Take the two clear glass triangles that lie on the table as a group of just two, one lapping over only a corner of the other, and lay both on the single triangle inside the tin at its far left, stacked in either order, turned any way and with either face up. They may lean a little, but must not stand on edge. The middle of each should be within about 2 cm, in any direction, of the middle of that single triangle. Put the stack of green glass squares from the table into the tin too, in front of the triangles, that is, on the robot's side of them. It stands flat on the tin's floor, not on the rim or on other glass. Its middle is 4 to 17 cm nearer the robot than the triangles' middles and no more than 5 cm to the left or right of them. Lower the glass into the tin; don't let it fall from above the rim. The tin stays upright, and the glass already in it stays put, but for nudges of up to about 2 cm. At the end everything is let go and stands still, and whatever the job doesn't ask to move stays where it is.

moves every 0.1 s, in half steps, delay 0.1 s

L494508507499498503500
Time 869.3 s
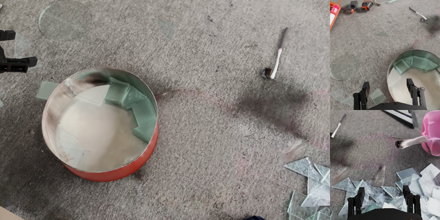C564 R617668290516557581598502479072e559661180 L436637349562557555566500425073e386642248

L489516516501498506500
L478534534496494506500
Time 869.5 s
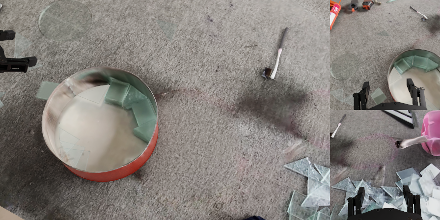C564 R617668290516557581598502479072e559661180 L435639350560558555567502426073e386642249

L468550547493488503500e482478508
L457568562482478503500e481472526
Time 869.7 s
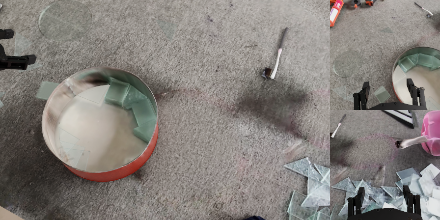C564 R617668290516557581598502479072e559661180 L432643355557559557570501429073e384640250

L449586568471472508500
L451584573466468508500
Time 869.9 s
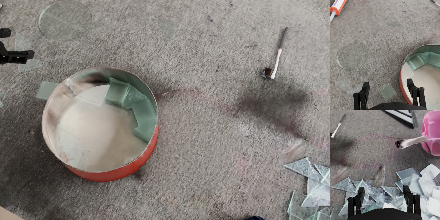C564 R617668290516557581598502479072e559661180 L426652362549567556577496437073e383638255

L453580573465464509500
L456578574465462511500
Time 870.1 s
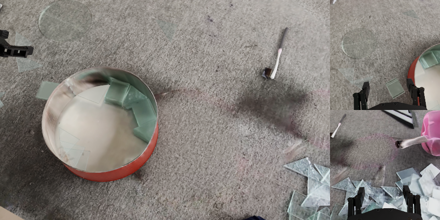C564 R617668290516557581598502479072e559661180 L422660370541574553585490448073e382633262

L442588573461458517500
L436598573460452519500e509414607
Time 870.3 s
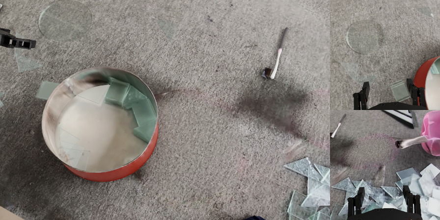C564 R617668290516557581598502479072e559661180 L419667376533581549591487460073e381626270

L427600579459446522500e543440619
L428594581464444522500e571462624
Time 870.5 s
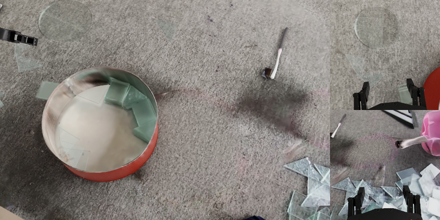C564 R617668290516557581598502479072e559661180 L414677382521588542596488475073e383620279

L430592585466442523500e605478633
L441582580473448523500e624490625
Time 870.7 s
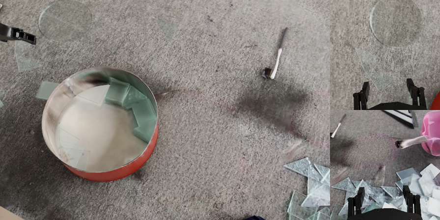C564 R617668290516557581598502479072e559661180 L408687388509593535599493493073e391619290

L459566572479456518500e641484615
L484538544490476507500
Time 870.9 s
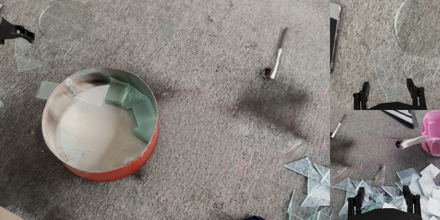C564 R617668290516557581598502479072e559661180 L402695396497596527600501510073e403618300

L499522518497490499500
L494512507
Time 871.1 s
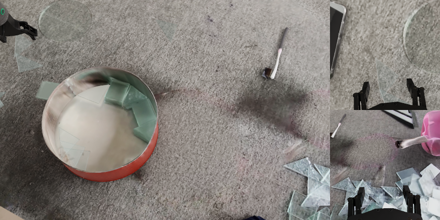C564 R617668290516557581598502479072e559661180 L402697398496596526599500513073e410617305

L501504502
hold
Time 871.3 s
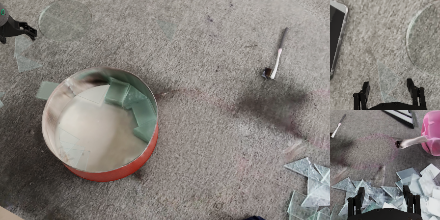C564 R617668290516557581598502479072e559661180 L402698398496597526599500514073e411617306

hold
hold
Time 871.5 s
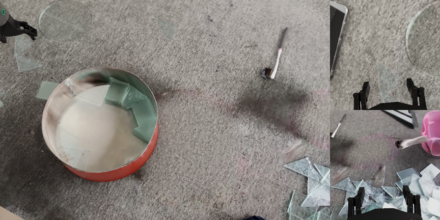C564 R617668290516557581598502479072e559661180 L402697398496596526599500514073e411617306

hold
L502504499500498500492
L504506498500498500492
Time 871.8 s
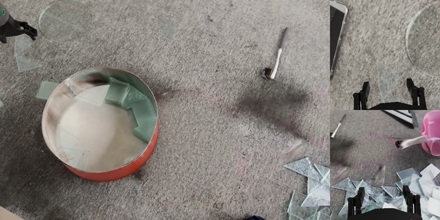C564 R617668290516557581598502479072e559661180 L402698398496596526599501515070e411617306

L506508498500500500495
L506508498
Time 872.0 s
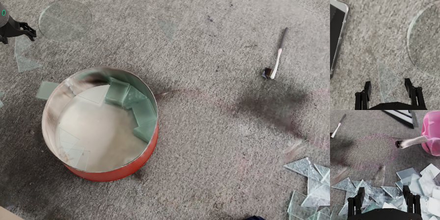C564 R617668290516557581598502479072e559661180 L402698398496596526599501515065e411617306

L506508498500498500500
L504506500
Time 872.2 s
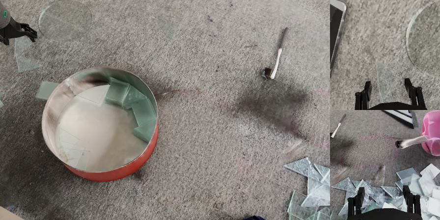C564 R617668290516557581598502479072e559661180 L402699397495596526599501516065e411618305

L506508499500498500495
L504508500500498500495
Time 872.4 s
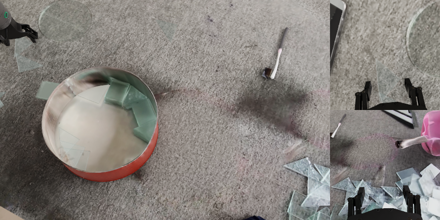C564 R617668290516557581598502479072e559661180 L403700397495596526599501516064e411618305

L504508498
L504508498e496492502
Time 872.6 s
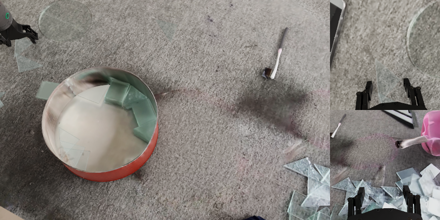C564 R617668290516557581598502479072e559661180 L403701397495597526599501517061e411618305

L504508498e499492503
L489502500
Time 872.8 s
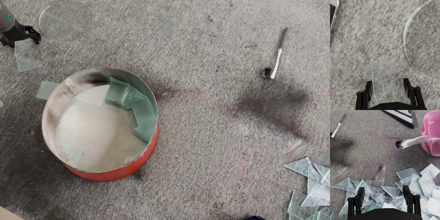C564 R617668290516557581598502479072e559661180 L404702397496597526599500517061e411618305

L496504502
L501506502
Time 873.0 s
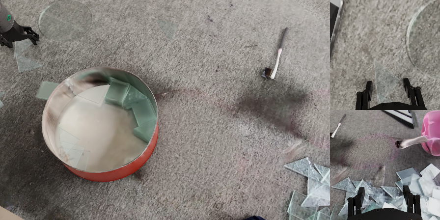C564 R617668290516557581598502479072e559661180 L403702397495597526599500517061e411617306

L502508499
L502506499
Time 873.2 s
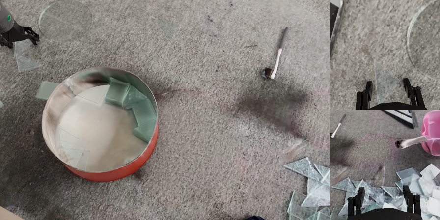C564 R617668290516557581598502479072e559661180 L403702397495596526599500517061e411617306

L500500500
hold
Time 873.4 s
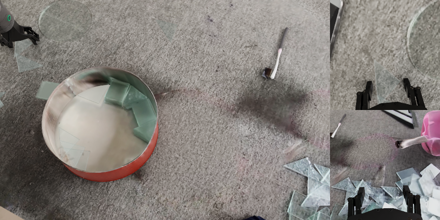C564 R617668290516557581598502479072e559661180 L403702397495596526599500517061e411617306

hold
hold
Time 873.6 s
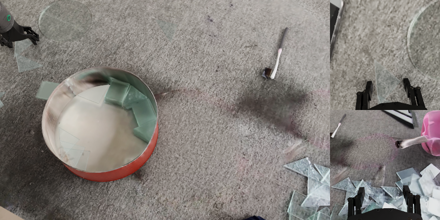C564 R617668290516557581598502479072e559661180 L403702397495596526599501517061e412617306

hold
L502500499500500500460
L502502499500500500460
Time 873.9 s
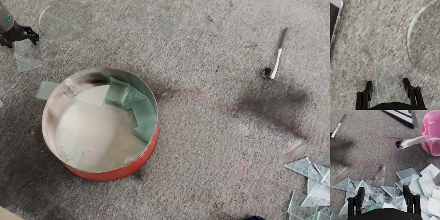C564 R617668290516557581598502479072e559661180 L403702397495596526599501517048e412617306

L500502500500500500460
L500502500500500500460
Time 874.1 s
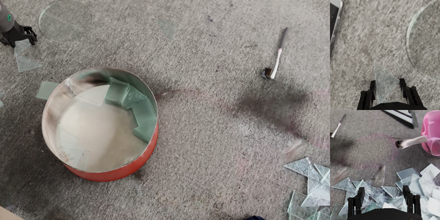C564 R617668290516557581598502479072e559661180 L403702398495596526599500517046e412617306

L499502498500500500460
L499502498500500500460
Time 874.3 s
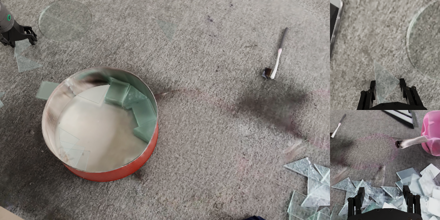C564 R617668290516557581598502479072e559661180 L403702398495596526599500517046e411617306

L501488497
L505474496498502501490
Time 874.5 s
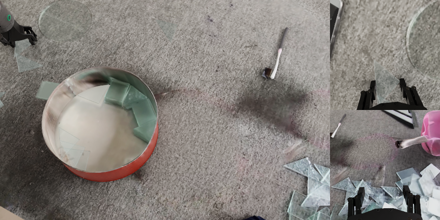C564 R617668290516557581598502479072e559661180 L404702397495597525599501517046e411617305

L519438483497516503490
L537408469498526505490
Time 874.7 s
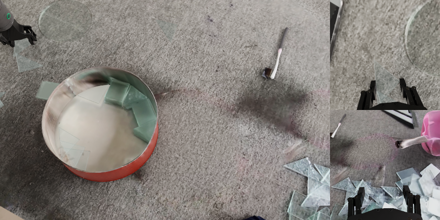C564 R617668290516557581598502479072e559661180 L406697395495597523599502512046e406616303

L559396450499544507490
L571400428495558513490
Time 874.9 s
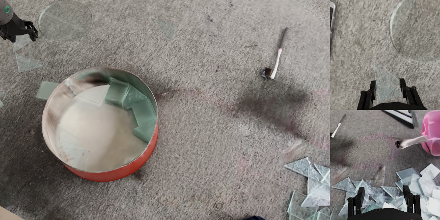C564 R617668290516557581598502479072e559661180 L413686391499597524600502498046e399610301

L582426412499566518490
L597446402504572514490e446428460
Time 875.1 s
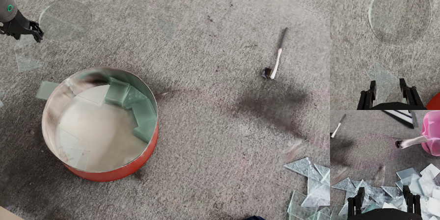C564 R617668290516557581598502479072e559661180 L420678382498597523597508476046e392601297

L603474401508572509490
L602490408513570510490
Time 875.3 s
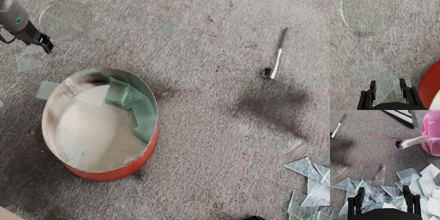C564 R617668290516557581598502479072e559661180 L431675372500596526587513452046e388597293

L605498405514570512490
L605498405514568512490
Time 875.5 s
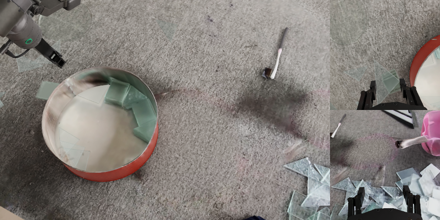C564 R617668290516557581598502479072e559661180 L441675363503595531571520432046e385596291

L590508415515558509490
L576516430517548508490
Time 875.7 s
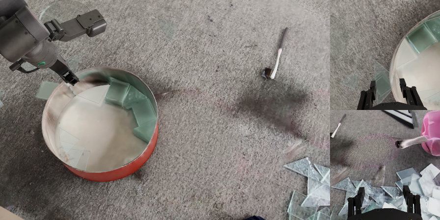C564 R617668290516557581598502479072e559661180 L451675355507593536553527420046e384596290

L548536451514532507490
L532548469511520504490
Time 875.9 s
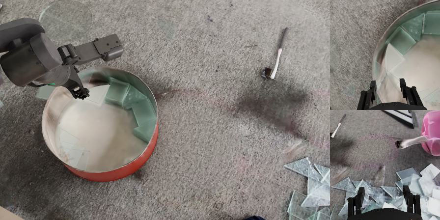C564 R617668290516557581598502479072e559661180 L456678350509591540542533416046e384597290

L512540482505508502490
L505528491
